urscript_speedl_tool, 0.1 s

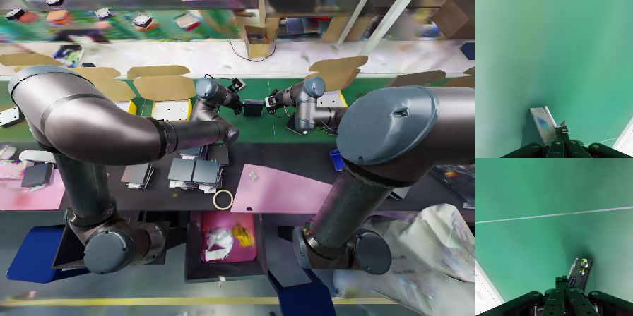R 147 678 582, -46 78 42, -22 35 -91, 0. L 20 678 581, 46 78 41, -21 -36 91, 0. Camera 753, 0 93 37, 100 0 0

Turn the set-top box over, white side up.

speedl(in_tool([0.006, 0.008, 0.004, 0.00, 0.00, 0.00]), a=5) # right
rq_move(255) # right
speedl(in_tool([0.003, -0.007, 0.002, 0.00, 0.00, 0.00]), a=5) # left
rq_move(255) # left
